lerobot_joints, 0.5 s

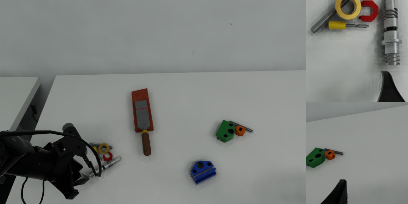R joints -2 -3 1 -6 25 15, 165 -314 156, 94 -10 -33, -14 -98 -13, 100. L joints 1 90 -36 -43 31 93, 280 227 50, 25 -33 -91, -83 -56 -2, 30. Camera 25 29 580, 67 2 -74, -2 -100 -5
{"right_j1.pos": -1.6, "right_j2.pos": -2.5, "right_j3.pos": 1.1, "right_j4.pos": -5.8, "right_j5.pos": 25.2, "right_j6.pos": 15.3, "right_grip.pos": 100, "left_j1.pos": 1.1, "left_j2.pos": 90.1, "left_j3.pos": -36.1, "left_j4.pos": -43.5, "left_j5.pos": 30.7, "left_j6.pos": 92.7, "left_grip.pos": 30}

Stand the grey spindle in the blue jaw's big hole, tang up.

{"right_j1.pos": -1.6, "right_j2.pos": -2.6, "right_j3.pos": 1.1, "right_j4.pos": -5.8, "right_j5.pos": 25.2, "right_j6.pos": 15.3, "right_grip.pos": 100, "left_j1.pos": 1.2, "left_j2.pos": 90.6, "left_j3.pos": -36.7, "left_j4.pos": -44.6, "left_j5.pos": 31.8, "left_j6.pos": 93.0, "left_grip.pos": 30}
